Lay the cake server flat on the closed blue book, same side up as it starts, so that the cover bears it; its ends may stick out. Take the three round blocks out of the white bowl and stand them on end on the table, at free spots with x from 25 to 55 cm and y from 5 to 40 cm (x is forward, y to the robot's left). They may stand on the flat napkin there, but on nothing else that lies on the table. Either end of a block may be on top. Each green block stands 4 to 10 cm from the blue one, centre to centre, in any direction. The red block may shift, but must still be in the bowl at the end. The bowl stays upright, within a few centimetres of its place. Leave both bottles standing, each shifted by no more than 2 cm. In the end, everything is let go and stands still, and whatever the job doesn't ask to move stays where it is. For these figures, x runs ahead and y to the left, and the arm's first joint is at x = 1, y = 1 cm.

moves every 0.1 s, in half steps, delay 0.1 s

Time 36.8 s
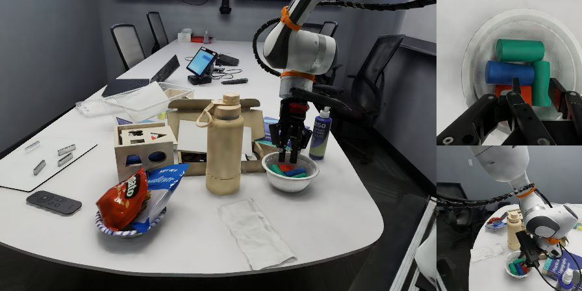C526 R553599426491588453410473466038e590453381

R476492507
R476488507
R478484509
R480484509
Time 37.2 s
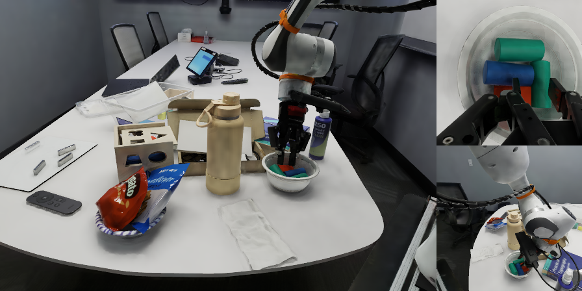C526 R552600426491588453410472466038e590453381

R486484507
R492486506
R498490504
R502494500
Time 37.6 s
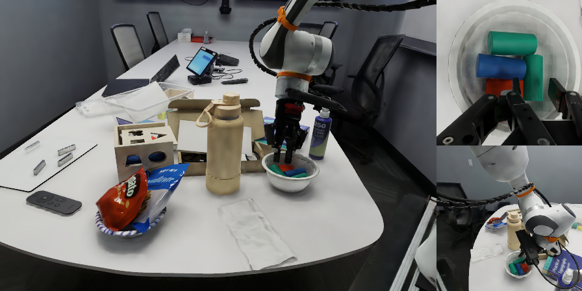C526 R550599427490588455410472465038e590453381

R502498498
R504500496
R504500496
R504500496
R504500496
R502500496
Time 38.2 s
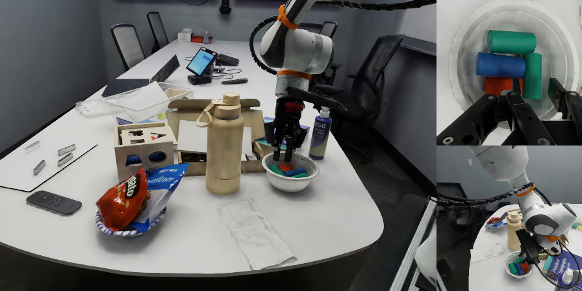C526 R550598427489588455410472466038e590453380

hold
hold
hold
hold
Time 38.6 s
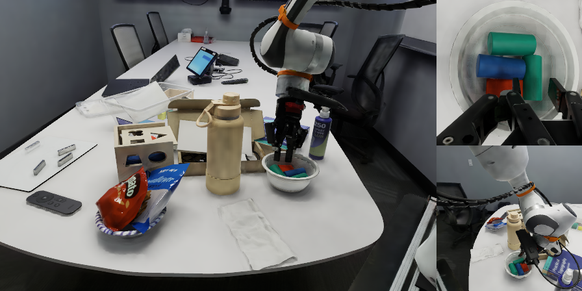C526 R550598427489588454410471466038e590453381

R494514498500502504500
R490528496502504508500
R490528496502504508500
R492536500504500508500
R494540502506498506500
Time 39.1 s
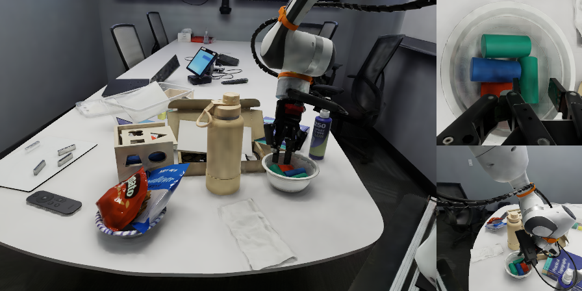C526 R549600425486587453410469469038e590453381

R492540504506498506500
R494536506506498506500
R496534506506498504500
R496534508506496504500
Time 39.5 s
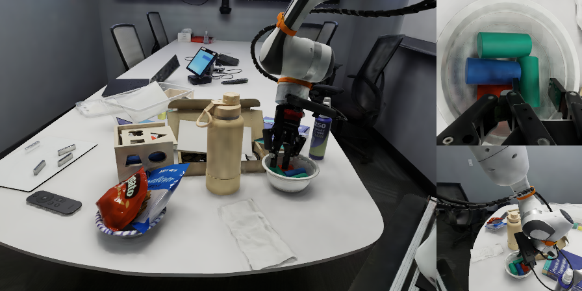C526 R547603425484587454410468470038e589455383

R496534508506496504500
R496534506504496504500
R498530506504496502500
R500526508504496502500
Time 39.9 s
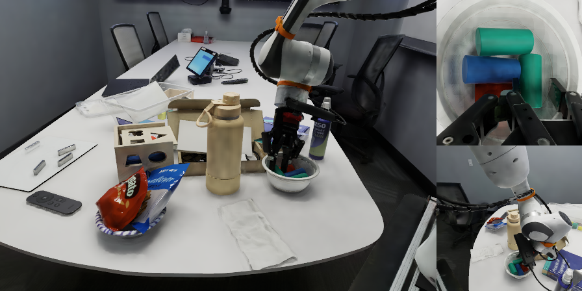C526 R547605424484587453410467470038e588455384

R500522510506496502500
R497518512506496502500
R497516512506496502500
R497516512506496502500
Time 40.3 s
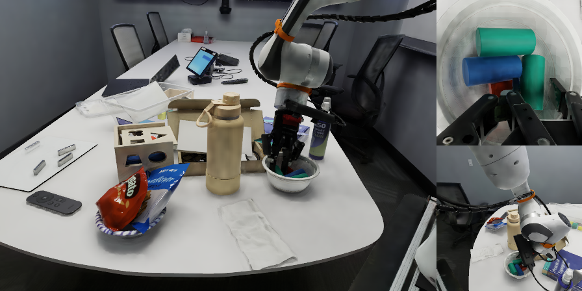C526 R547606424484587454410468469038e588456384

R500514510
R498510506
R498506506502500502462
R500504504500500502462
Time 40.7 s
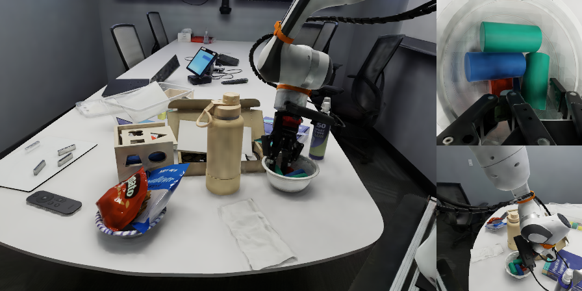C526 R547607425484588455411467468032e588456385

R500504502500500500465
R500502502500500500470
R500502502500500500470
R500502502500500500470
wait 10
R504480500
R508460500
R510436498
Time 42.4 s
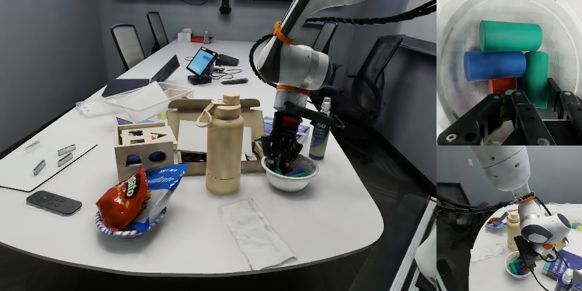C526 R546607426483588456411467467030e588456384

R516412495500500498490
R518384467511502488490
R523364439521506477490
R518358405532510467490
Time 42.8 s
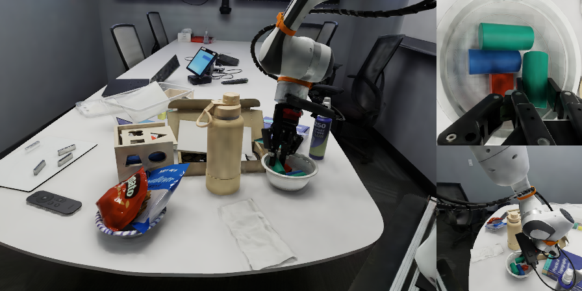C526 R547599428485590459411470467030e590452378

R514386409525508473490
R511392398531510473490
R507400400537512474490
R501400396545514472490
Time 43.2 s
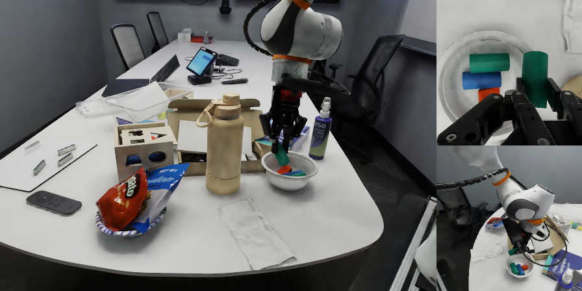C526 R545585417497596472407487466030e597443360

R479400391551516474490
R467400392555516477490
R462416406553516482490
R462430422551516486490
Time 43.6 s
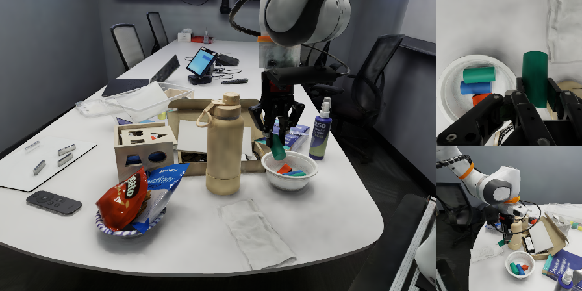C526 R536573402508600494405506470030e604439343

R467444440547516488490
R462456452545516490490
R456464458544514492490
R452468464542514494490
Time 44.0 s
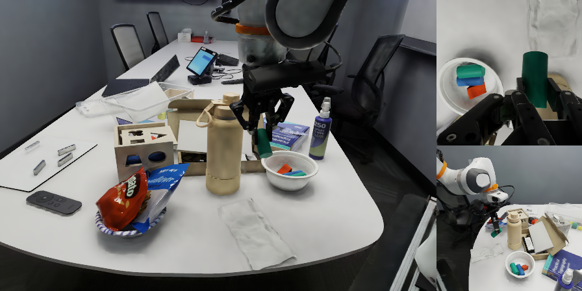C526 R525567392512598516404515477030e605438334

R444478465546514496490
R439490467550516498490
R459496480540514498490
R463512484542514502490
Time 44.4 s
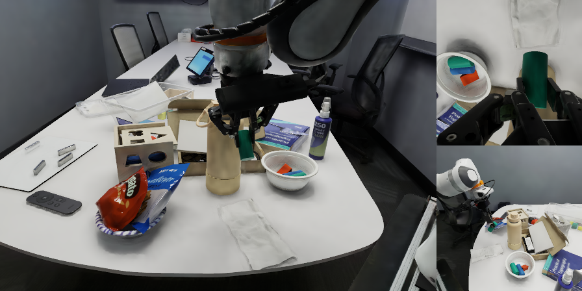C526 R515567385512593535403518484029e601439334

R462524492548514504490
R460540494556514509490
R458554490558514511490
R458566492555514515490
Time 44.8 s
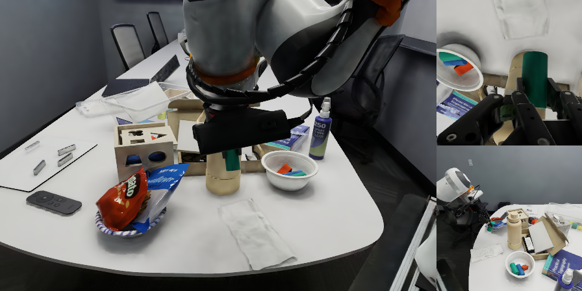C526 R510572382511583554402518491029e593441340

R458574494555512519490
R460582496553510522490
R464588496553508524490
R472566501541508520490
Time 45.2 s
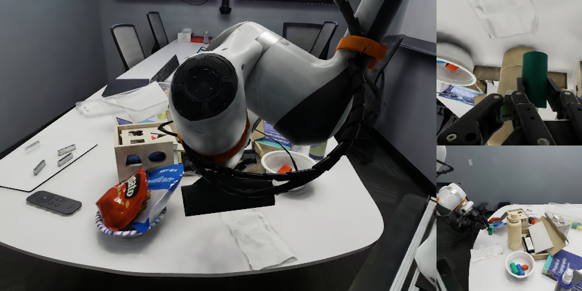C526 R506584380507568573401512498029e576448354

R476560505537506518490
R475548511533504518490
R477538515533502518490
R479530513529500515490
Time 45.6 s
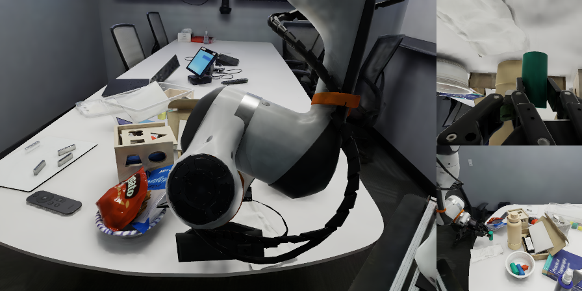C526 R505596378506559581400507502029e561459360

R481512513525500513490
R481504513520500511490
R481496515518500511490
R481492517516498511490
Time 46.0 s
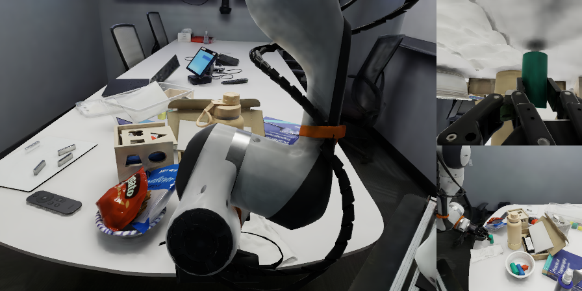C526 R505603378506554584400505504029e554467361

R483492517514498511490
R485492515514498511490
R485490515514498511490e491502478
R487496511512496511490e489504477
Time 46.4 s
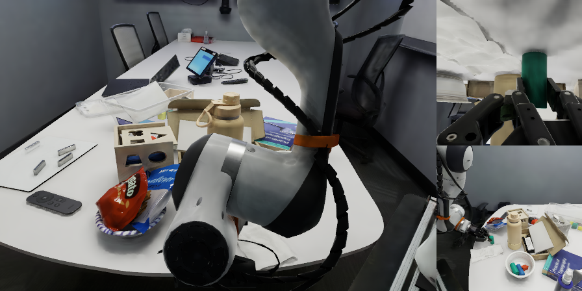C526 R504604379506553585400504504029e552469361

R489496512512496509490
R490496510510496508490
R490496510508498508490
R490496510506498508490
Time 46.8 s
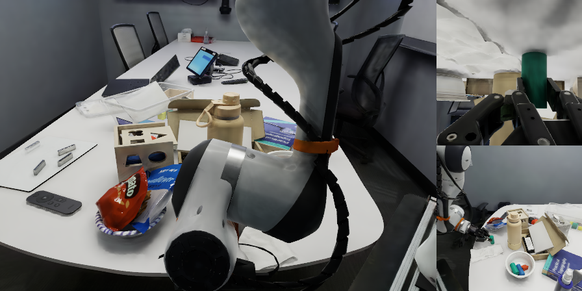C526 R504604379505551586400504504029e551469359

R490496510506498508490
R490496510506498508490
R492496508506498506490
R494496506504498504490
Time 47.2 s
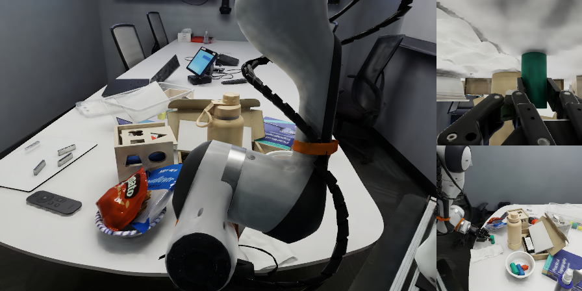C526 R503604380503550587400501503029e551469359

R496496502
R498496502
R500496500
R500496500
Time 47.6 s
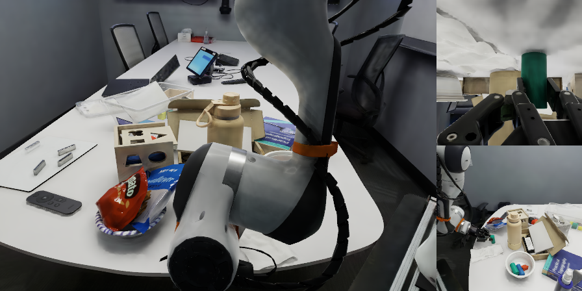C526 R503604380502549587400500503029e550470359

R500496500
R500496500
R500496500
R500496500
R500496500
R500496500
R500496500500500500519
R500496500500500500519
R500496500500500500519
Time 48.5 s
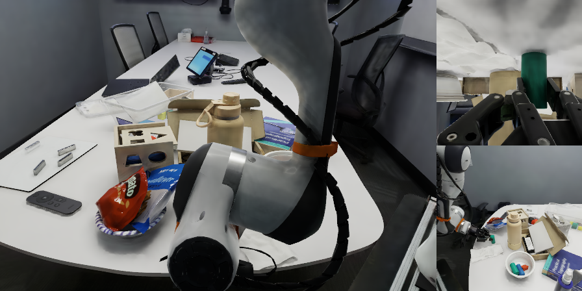C526 R503604380502549587400500503035e550470359

R500496500500500500513
R500496500
R500496500
R500496500
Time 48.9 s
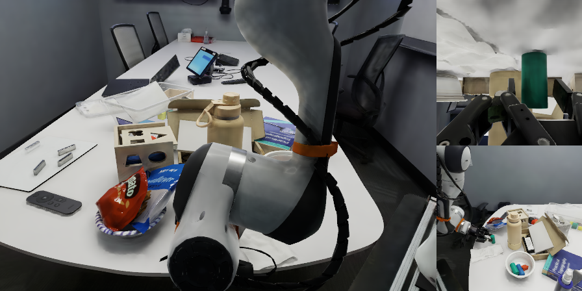C526 R502604380502549587400500503048e551469359

R500496500
R500496500
R500496500
R500496500
R500496500
R502496502
R502496502
R503476484
R501458468
R518422465490498496500
R535392470482494493500
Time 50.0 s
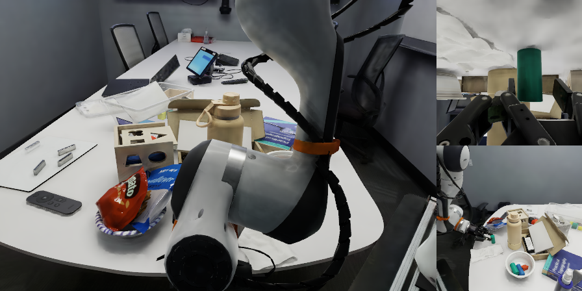C526 R502599375502551586400499503048e557463357

R564376499470488489500
R587368530461482486500
R611378561457478486522
R595404560472484491522
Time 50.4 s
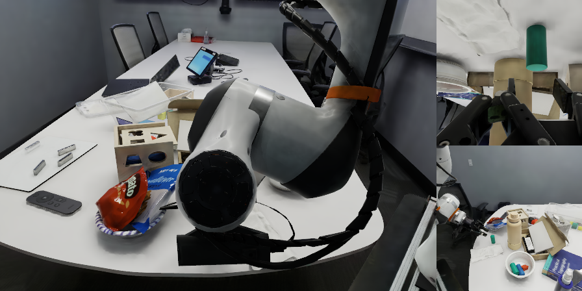C526 R511587376502570572400507496055e576449349

R593398574478482495519
R583412566480482497511
R587434562474482497500
R589448566474484497500
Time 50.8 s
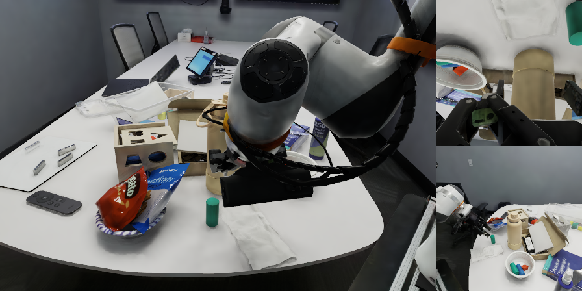C526 R522577386500579562401509488070e599440335

R568464547480488497500e593498438
R562478545480488497500
R560492543476486497500
R568500547472486497500
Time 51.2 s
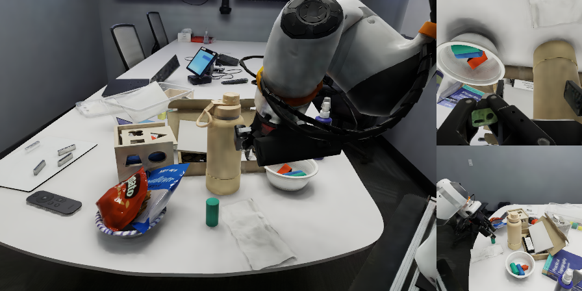C526 R532573395499585553402510482070e610439328

R554502539476488497500
R554510541476488497500
R554518543474486497500
R560526551468484495500
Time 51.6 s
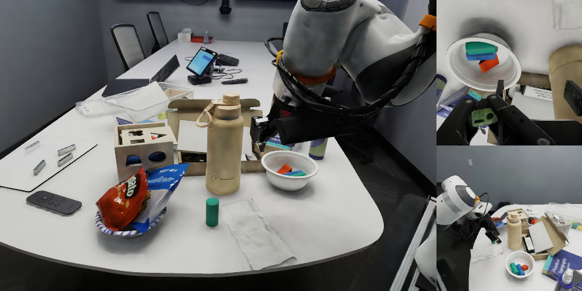C526 R540574401498590544403509476070e614439330

R546522540476488497500
R544534540474488497500
R540548538470486497500
R548560546466484494500
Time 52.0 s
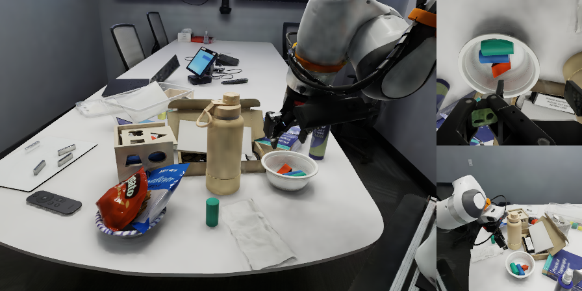C526 R549578408497595531405507469070e615438336

R534552536474488495500
R528558537476488495500
R518560537478488495500
R518562537478488495500
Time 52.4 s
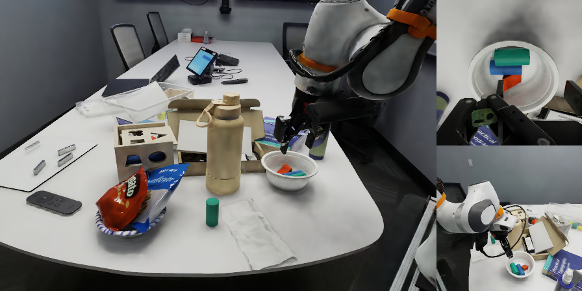C526 R554584413497598519407504464070e612438345

R518560539480490495500
R514552535484492495500
R509548528490494496500
R503542522494494496500
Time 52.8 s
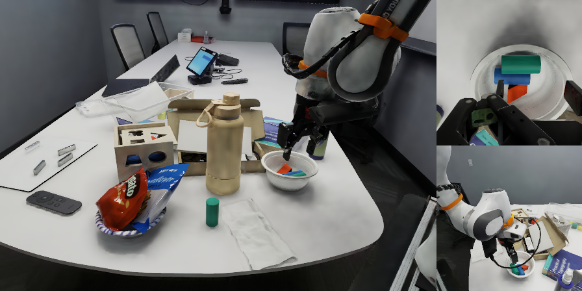C526 R557590416497599512408502461070e607439351

R501538518496496496500
R503534516
R503532516
R503532516
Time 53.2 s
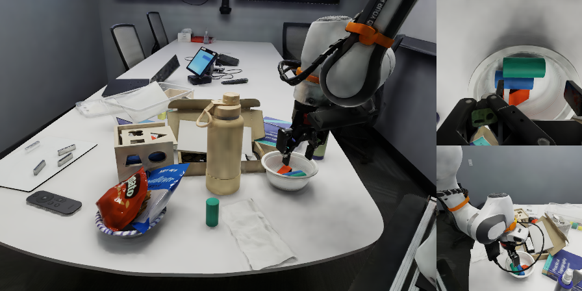C526 R557594417498599510408502460070e602440356

R503530516498498498500
R503526514
R503520514
R501514512
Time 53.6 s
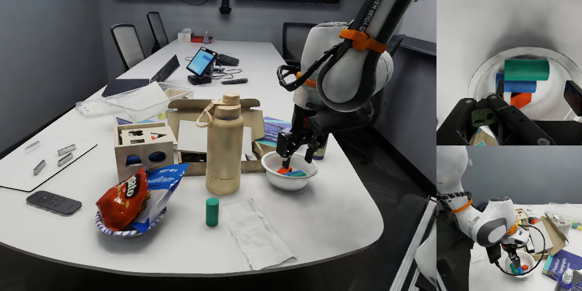C526 R557596417498599510409502460070e600441357

R500510510
R500510510
R500510510
R502508508
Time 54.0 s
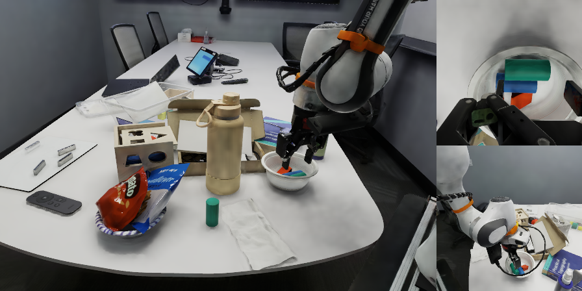C526 R557597418498600510409502459070e599441358

R502508506
R502504504
hold
hold
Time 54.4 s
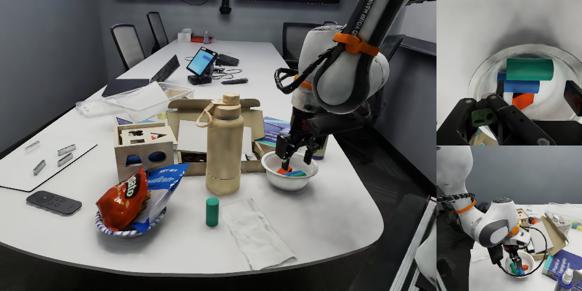C526 R557598419499600509409503459070e597442359

hold
hold
R500514500498500500500
R500526502
R500536502496502500500
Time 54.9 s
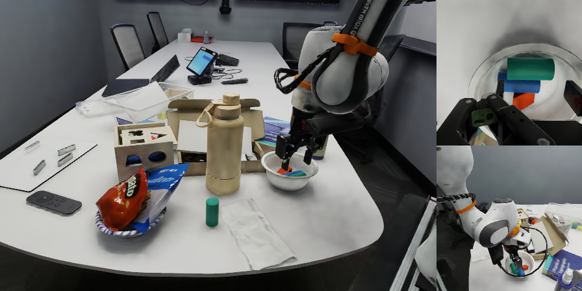C526 R558599419498600509409502459070e596443361

R498536500
R498534502
R500530504
R500526506
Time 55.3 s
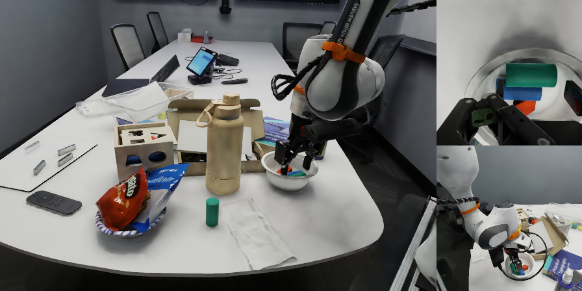C526 R557604419499600508408502460070e592444363

R500524504
R500524504
R500522502
R500516502
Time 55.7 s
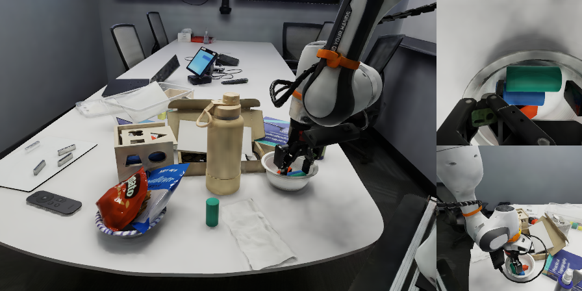C526 R557606419499600508408502460070e589446366

R500510502
R500506500
hold
hold
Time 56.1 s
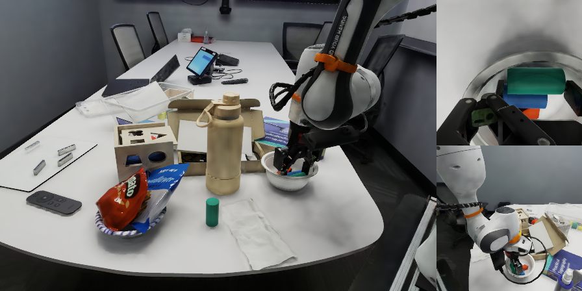C526 R557607419499600508408502460070e588447367

hold
hold
hold
R500500500500500500460
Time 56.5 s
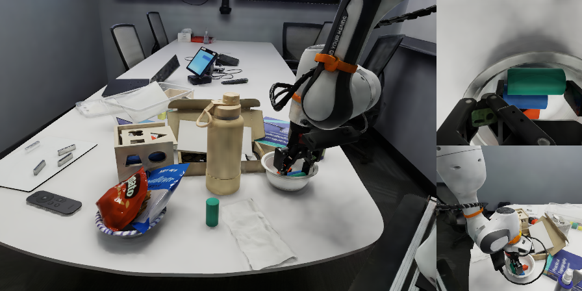C526 R557607419499600508408502460069e588447367

R500500500500500500460
R500500500500500500460
R500500500500500500460
R500500500500500500460
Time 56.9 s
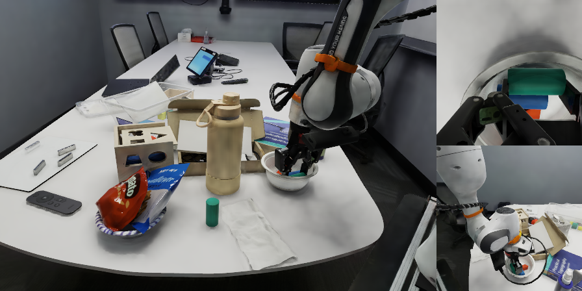C526 R557607419499600508408502460060e588447367

R500500500500500500460
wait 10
R498478502
R496458504
R490434504
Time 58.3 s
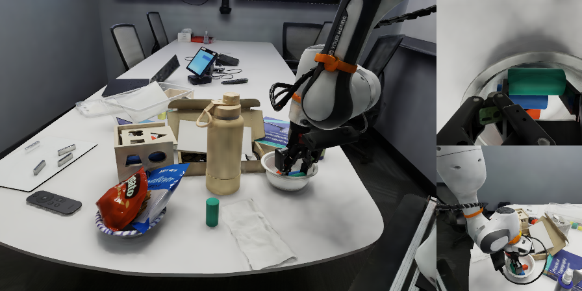C526 R557607420498600508408502460060e590446366

R488414499
R463402468496494498490
R441400437494490498490
R430418417494490498490
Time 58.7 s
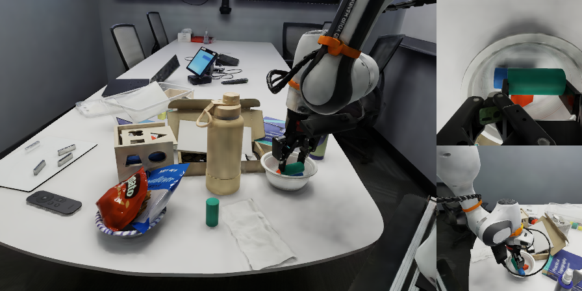C526 R552597419498600507410502456060e595443360

R428440409494492498490
R436460409496494498490
R459476430
R461484430496500496490
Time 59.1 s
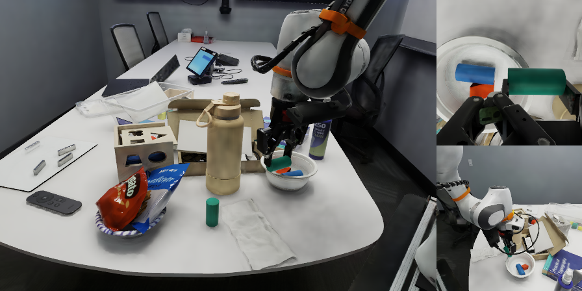C526 R540590408497600506413500450060e599440353

R459488428
R450490420496500496490
R459488434
R455490434
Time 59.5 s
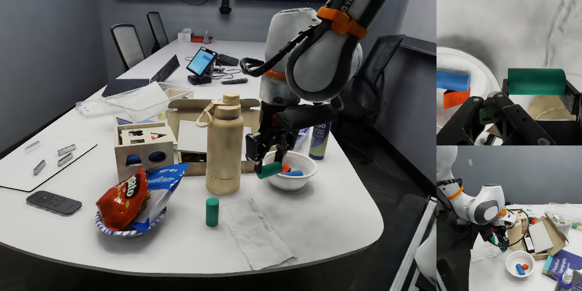C526 R532590398498600504415500448060e598440351

R453494434
R443498425496504496490
R455500438496504496490
R451504438496502496490
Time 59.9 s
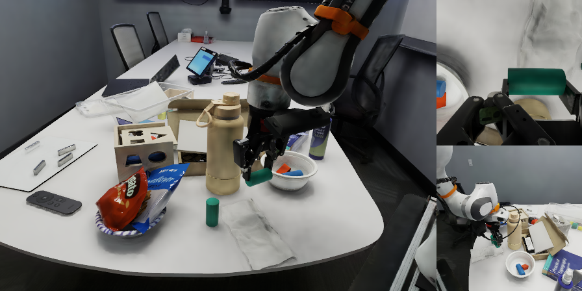C526 R524590389497600504416500446060e595440349

R449510438496502496490
R441512429496502494490
R453512440496504494490
R451514438496504494490
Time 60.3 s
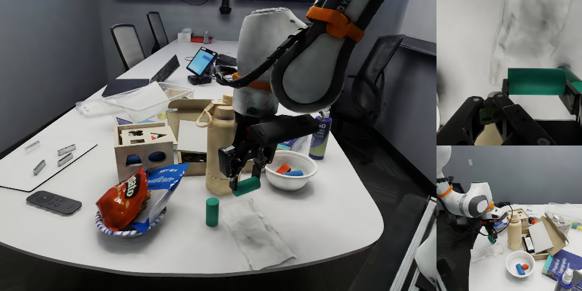C526 R516591380497600503417499445060e591441349

R449516438498504494490
R441520431498502494490
R453516444498502494490
R451522444498500494490
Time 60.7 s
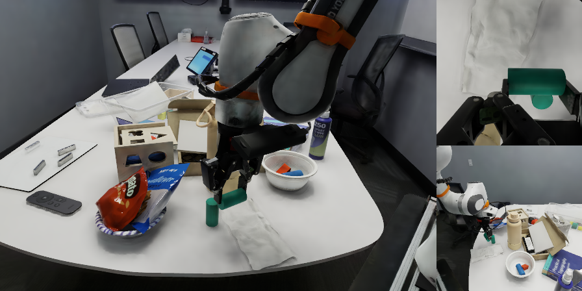C526 R509593372497600502417498444060e586443349

R448526446498500494490
R443530441498500494490
R452526452500500494490
R454536456500498492490
